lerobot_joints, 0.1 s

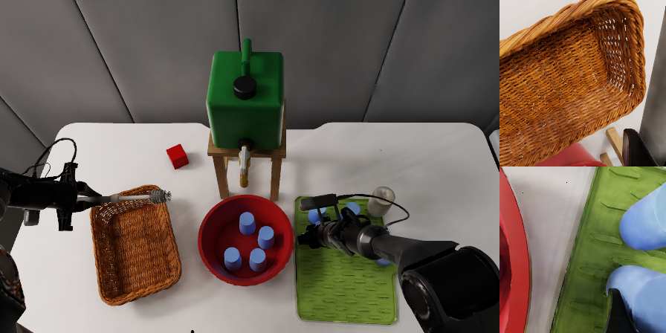R joints 23 108 -46 -25 12 33, 342 -164 50, 40 9 -91, 23 -97 1, 37. L joints 31 97 -66 -38 60 -40, 354 366 168, 33 -38 -86, 94 7 33, 14. Camera -6 -23 896, 54 4 -84, 5 -100 -2
{"right_j1.pos": 22.8, "right_j2.pos": 108.0, "right_j3.pos": -46.2, "right_j4.pos": -24.8, "right_j5.pos": 12.5, "right_j6.pos": 32.8, "right_grip.pos": 37, "left_j1.pos": 30.9, "left_j2.pos": 96.9, "left_j3.pos": -66.2, "left_j4.pos": -37.5, "left_j5.pos": 59.9, "left_j6.pos": -40.1, "left_grip.pos": 14}

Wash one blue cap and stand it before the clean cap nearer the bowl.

{"right_j1.pos": 22.9, "right_j2.pos": 108.1, "right_j3.pos": -46.3, "right_j4.pos": -25.0, "right_j5.pos": 12.8, "right_j6.pos": 33.1, "right_grip.pos": 0, "left_j1.pos": 30.9, "left_j2.pos": 96.9, "left_j3.pos": -66.2, "left_j4.pos": -37.5, "left_j5.pos": 59.9, "left_j6.pos": -40.1, "left_grip.pos": 0}
